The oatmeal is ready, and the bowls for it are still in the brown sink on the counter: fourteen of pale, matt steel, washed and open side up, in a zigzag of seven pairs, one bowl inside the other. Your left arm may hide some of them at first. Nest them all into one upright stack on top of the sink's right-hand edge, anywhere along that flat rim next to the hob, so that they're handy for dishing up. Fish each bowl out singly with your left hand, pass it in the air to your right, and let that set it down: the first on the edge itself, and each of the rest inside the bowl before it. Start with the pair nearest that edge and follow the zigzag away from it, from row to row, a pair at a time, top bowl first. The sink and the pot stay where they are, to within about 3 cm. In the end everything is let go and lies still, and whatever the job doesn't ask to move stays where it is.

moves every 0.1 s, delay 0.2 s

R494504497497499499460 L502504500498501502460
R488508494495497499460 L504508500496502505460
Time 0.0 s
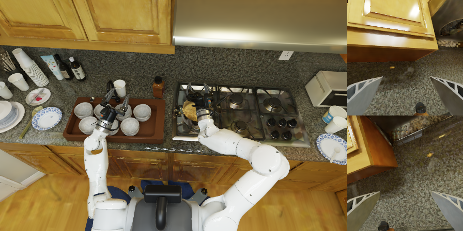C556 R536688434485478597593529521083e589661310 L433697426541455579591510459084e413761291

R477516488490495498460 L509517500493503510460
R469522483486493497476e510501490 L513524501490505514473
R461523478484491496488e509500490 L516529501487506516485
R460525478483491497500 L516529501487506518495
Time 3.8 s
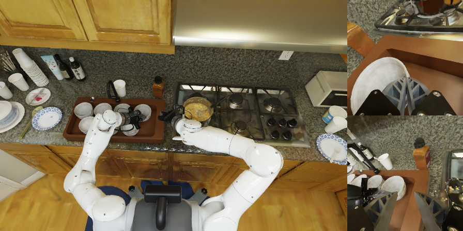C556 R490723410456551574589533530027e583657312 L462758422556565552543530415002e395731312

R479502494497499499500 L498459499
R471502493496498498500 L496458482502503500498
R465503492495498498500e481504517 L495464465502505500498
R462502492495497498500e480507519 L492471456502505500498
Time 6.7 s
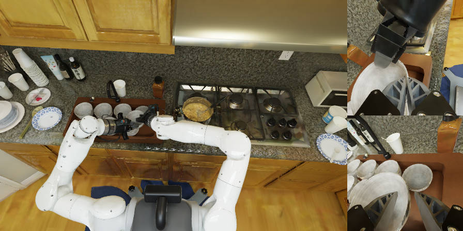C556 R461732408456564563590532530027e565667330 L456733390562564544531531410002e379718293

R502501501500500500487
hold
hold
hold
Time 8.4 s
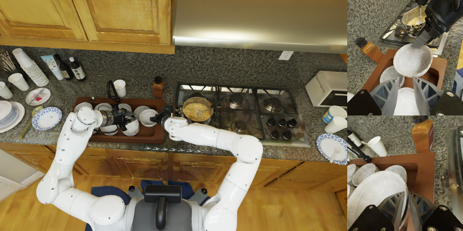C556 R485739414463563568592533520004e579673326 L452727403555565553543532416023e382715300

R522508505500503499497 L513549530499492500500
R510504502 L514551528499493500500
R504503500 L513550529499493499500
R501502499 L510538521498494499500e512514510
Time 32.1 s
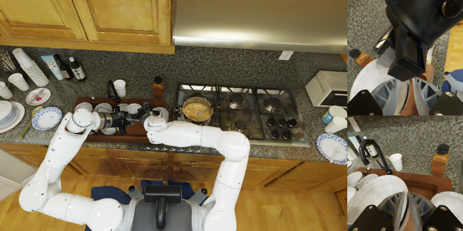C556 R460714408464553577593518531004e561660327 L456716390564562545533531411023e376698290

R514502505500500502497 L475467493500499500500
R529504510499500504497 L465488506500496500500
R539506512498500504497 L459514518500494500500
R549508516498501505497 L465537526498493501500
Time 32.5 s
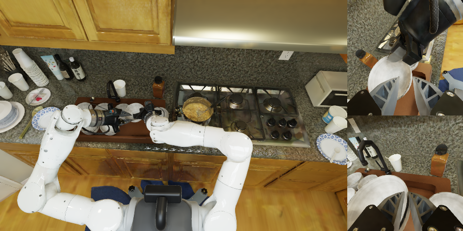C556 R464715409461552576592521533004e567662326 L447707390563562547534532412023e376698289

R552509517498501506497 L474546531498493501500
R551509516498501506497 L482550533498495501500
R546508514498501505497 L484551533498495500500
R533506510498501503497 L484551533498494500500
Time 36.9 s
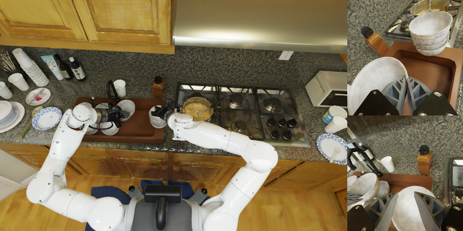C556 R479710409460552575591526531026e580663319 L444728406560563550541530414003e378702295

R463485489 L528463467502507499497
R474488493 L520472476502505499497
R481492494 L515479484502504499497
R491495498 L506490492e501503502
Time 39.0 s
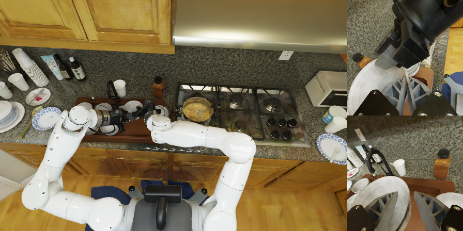C556 R460709408459548578591525532026e564660325 L457712391566560545533531411003e377700292

R500503499500499500488
R500503499
R500503500
R500503500
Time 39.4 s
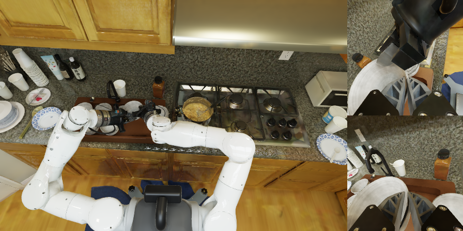C556 R460709408459547578591525532003e564660326 L457712391566560545533531411003e377700292

R500503499 L499500500500500500523
R500502499 L499499500500500500523
L496490498500500500517
L492481495
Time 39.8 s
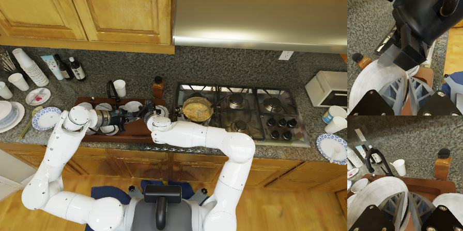C556 R460710408459548578591525533003e565660326 L457712391566560545533531411022e377700292

R507499503 L477477495500498500500
R513500505499500501498 L464478495500496500500
R527502509 L452501504500493501500
R536504511498501502498 L448524512500491501500
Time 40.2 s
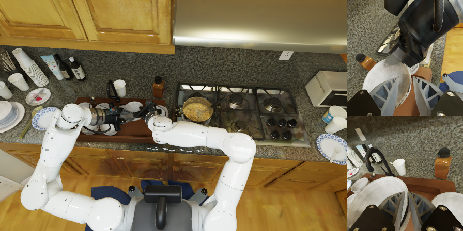C556 R463710409459548577591526533003e568661325 L449704388565561546534530411023e377699290

R547506514497501502498 L459546523498489501500
R551506516497501503498 L473554530497489501500
R549506516498501503498 L486559532497490502500
R544506514498501502498 L490558534497490502500
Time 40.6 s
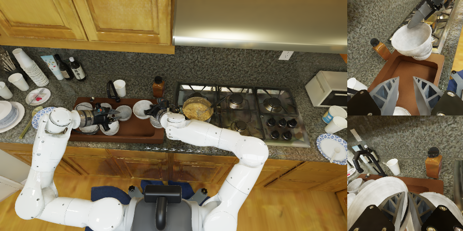C556 R479712414457549576590530532003e579664321 L433717398557561555546531417023e375700285

R532505509 L497559534497491501500
R522502507499501501498 L497558535498491501500
R510500503 L497556533498491502500
R505499503 L498553532498492501500
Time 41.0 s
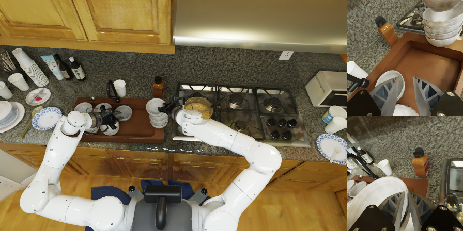C556 R492714417456550575590532531003e589668317 L430739413547563562557532424023e377704290

L498541523498494501500
L497530515498496501500
L497515508e504509507
L498507502e502507502
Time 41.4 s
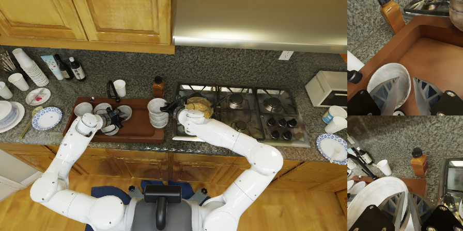C556 R493714418456550575590532531003e590669316 L430755424541564565563531429023e379708296

hold
hold
L499503499
L499503499
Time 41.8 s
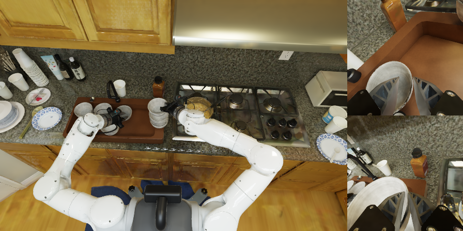C556 R494714418456550575590532531003e590669316 L430756424540565565563531429023e380710298

L499502499
hold
hold
R499507500 L500505501
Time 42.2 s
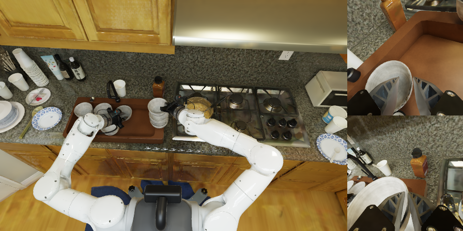C556 R494714418456550575590532531003e590669316 L429756424540565564563531429023e380710298

R499513500500500501498 L501508502
R499521499 L503512503
R499524498500500501498 L504515503
R498524498 L504516503
R498522498500500501498 L504515503
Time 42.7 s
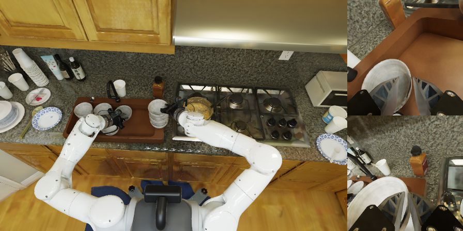C556 R494720419456549576589533530003e590671317 L430761425540565565563531429023e380711298

R498514499 L503510503
R498510498 L502507502
R498503499500500500524 L500503501500500500476
R498502498500500500524 L500501500500500500476
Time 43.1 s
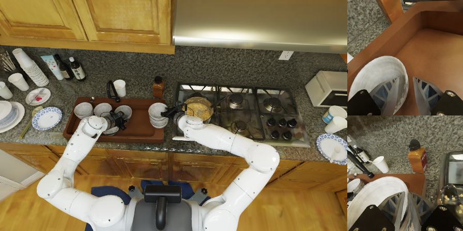C556 R494726419456548576589534530003e590673318 L431765426540565564563531429023e381712299

R498501498500500500516 L501500500500500500488
R499501498
R499501498
R499501499
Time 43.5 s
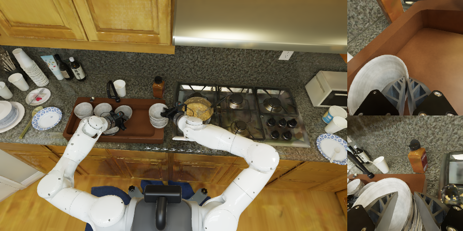C556 R493727419456548576589534530025e590673319 L431765426540565564564531429003e381712299

hold
R501496497 L501492500
R503492495 L501484500
R504483492 L502468500
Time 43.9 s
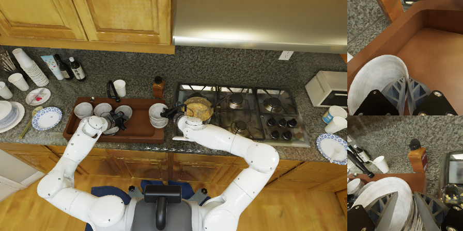C556 R493727418456548576589534530025e590673318 L431765426540566564564530429003e381712300

R505477490 L502456499502501499497
R496470490501499497500 L509449490503504498497
R487467490501499495500 L516450479502507498497
R475464490502499494500 L522451472502510498497
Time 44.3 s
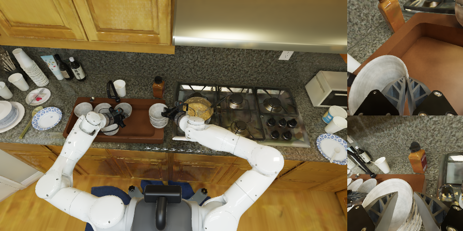C556 R495720414457550575590532530025e590670316 L433752423542565563562530427003e380709299

R471465491503499494500 L523452470503511498497
R464470490502499496500 L523454470503510498497
R462475489501499497500 L523454469503510498497
R461479488 L523453469503511498497
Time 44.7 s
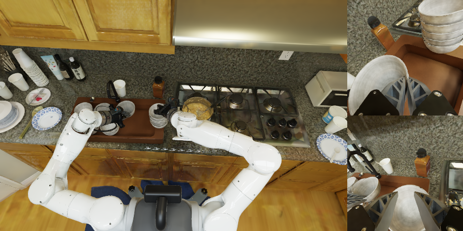C556 R484707410461552576592525531025e583662317 L443734411553563557552529419003e378705295

R461482489 L523453469503511498497
R466485490 L521456472503509498497
R471487491 L519459474503508498497
R480490495 L514469481502507498497
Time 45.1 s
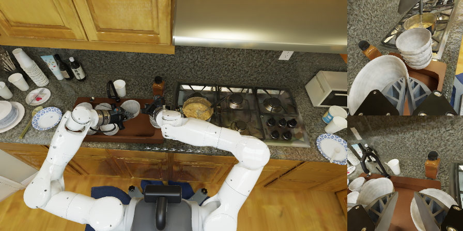C556 R469701406461552576592523531025e572657320 L452717397563560549540529413003e377702293

R485493496e490504508 L509478487502505499497e501501504
R493495499e496506507 L504488495
R496498499 L501494499
hold
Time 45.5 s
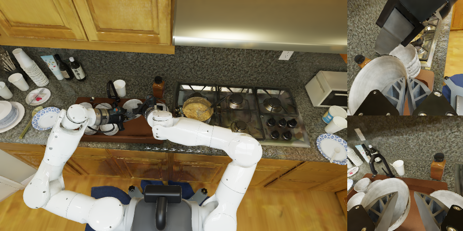C556 R463698404461552576592523532025e567656321 L457708391568558545534530411003e378701293

hold
hold
hold
hold
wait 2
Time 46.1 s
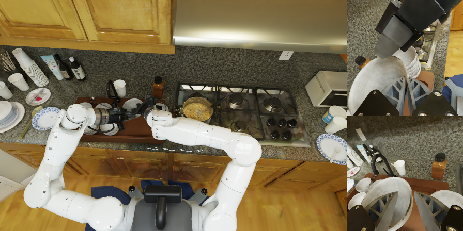C556 R463698404461552576592523532025e566657322 L457707391568558545534531411003e378701294

R498504504500501501500
R496508509
R497515509500500501500
R498518509e500513510
R500517506e501512509
R499512503
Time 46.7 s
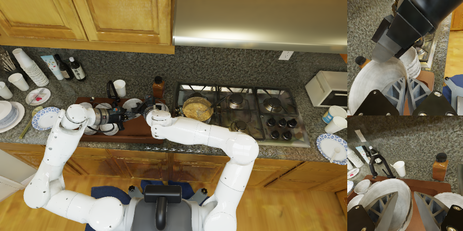C556 R462701407461551577592524531025e565658324 L457707391568558546534531411003e378701294

R499504501500500500475
R499502500500500500475
R500501500500500500488
hold
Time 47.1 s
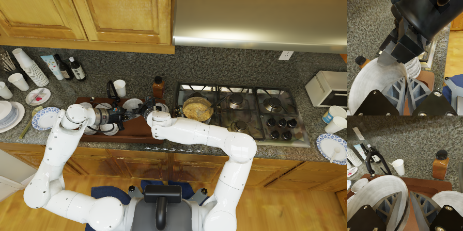C556 R461705408461551576592524531004e565661326 L457707391568558546534531411003e378701294

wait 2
L500500500500500500523
L499499500500500500523
L495492497500500500517
L492485495
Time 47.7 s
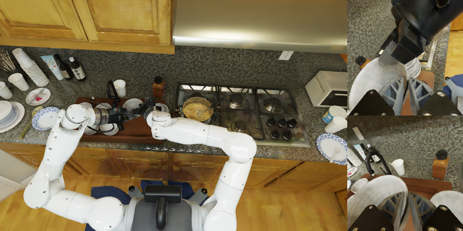C556 R462705409461551576592524531004e566661326 L457707391568558545534531411021e377701293

R509501502 L477480492500496500500
R519502506500500502496 L465479488500494500500
R538504513499500503496 L457501494500488500500
R552507516498500503496 L456525501499483500500
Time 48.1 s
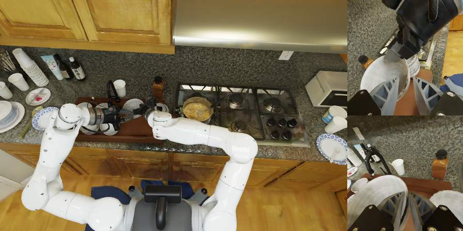C556 R465705409460550576591525531004e570663325 L449701387566558547536531412023e376700288

R560507519498501504496 L462546505498482502500
R558508518498501504496 L469553508498482502500
R545507514498501503496 L474557509497482501500
R531505510 L475558510497483501500
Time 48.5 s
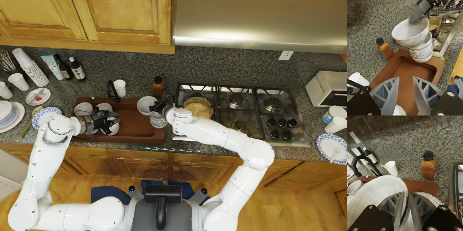C556 R483707415457550575590530532004e583667320 L434711390553558562556531423023e374698274

R514502504 L477558510497483502500
R506500502 L477558510497483501500
L480554509498484501500
L480551508498485501500
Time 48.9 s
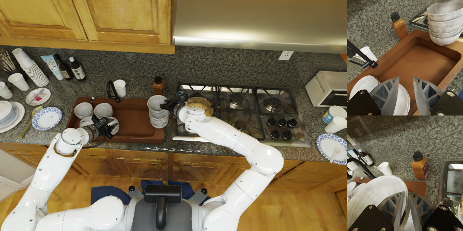C556 R494709418456550575590532531004e591671316 L421735396532560574575531442023e375696264

L488538505498490500500
L493528503498494500500
L497514501499497500500
L501506499
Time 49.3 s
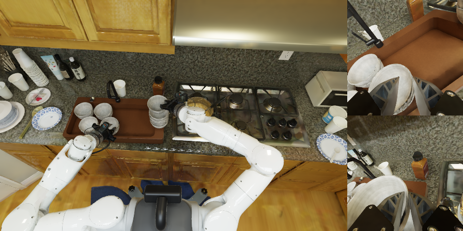C556 R494709418456550575590532531004e591671316 L414750400519561577584531455023e374696265

L501502500
hold
hold
hold
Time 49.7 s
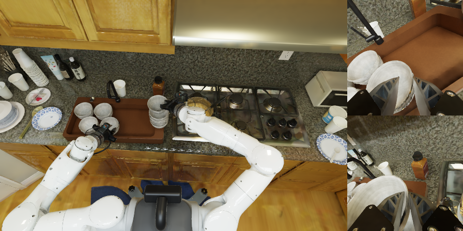C556 R494709418456550575590532531004e591671316 L415751400518561577584531456023e374696265

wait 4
R500507500 L501503501
R499514500 L502507503
R499524499 L503511504
R498528498 L503514505
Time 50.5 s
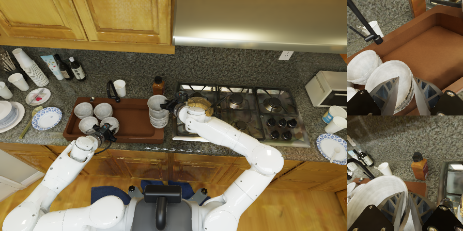C556 R494710419456549575590532531004e591672317 L415753400518561577584531456023e374697266

R499527497 L503515504
R499524497 L503514504
R499518498 L502510503
R499513499 L501506502
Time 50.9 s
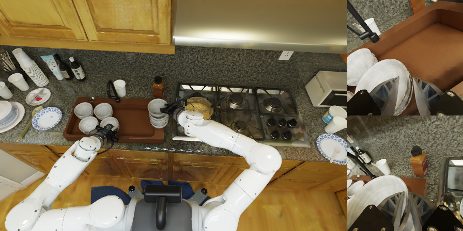C556 R494719418456549575590532531004e591674318 L416758402518561577584531456023e374698269

R499507499499500501522 L500502501500500500476
R499504499499500501522 L500501500500500500476
R499503499500500500516 L500500500500500500488
R499503499
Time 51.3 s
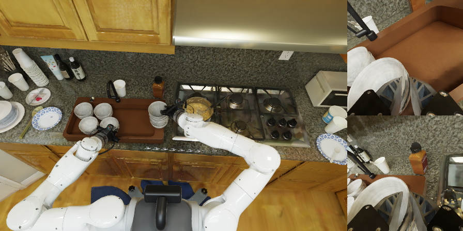C556 R493722418456550575589533530023e591675319 L417759403518561577584531455005e374698270

R499503498
R500504498
R500503499
R502497497 L500490500
